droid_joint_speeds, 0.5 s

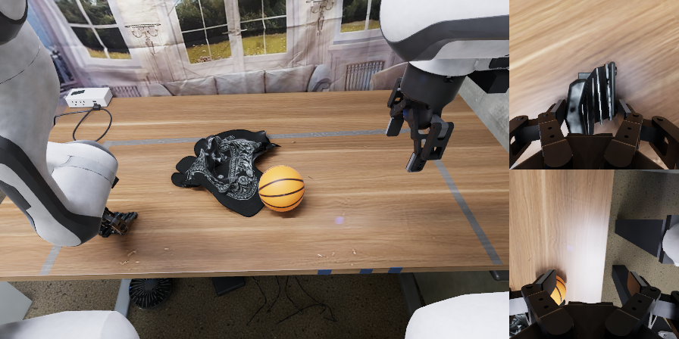R joints 0 -40 -1 -154 1 112 44, 322 -247 309, -3 3 -100, -100 0 3, 85. L joints 8 19 0 -148 -74 171 67, 414 361 17, 21 -12 -97, -49 -87 0, 60. Camera -65 15 678, 70 -2 -72, -6 -100 -3

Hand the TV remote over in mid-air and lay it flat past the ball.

[0.00, 0.00, 0.00, 0.00, 0.00, 0.00, 0.00, 0.00, -0.13, -0.31, 0.20, -0.17, 0.64, -0.12, -0.48, 0.77]
